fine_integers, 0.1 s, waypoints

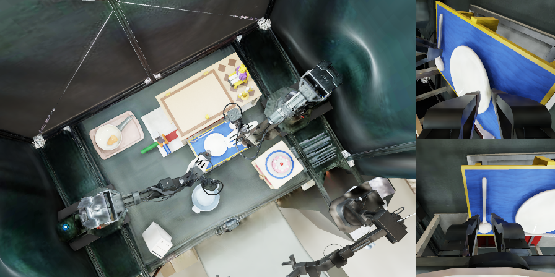R 18 -204 108, 33 0 -94, 0 100 0, 16. L -2 -54 109, 26 -70 -67, -21 63 -74, 11. Camera -109 9 1459, 12 -7 -99, -48 -88 0
1753,-20432,10834,22,28049,-1,1602,-210,-5363,10877,-4580,26981,-12016,1111

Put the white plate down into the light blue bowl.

1755,-20483,10794,15,28054,12,1591,-216,-5486,11141,-4693,27043,-12192,0
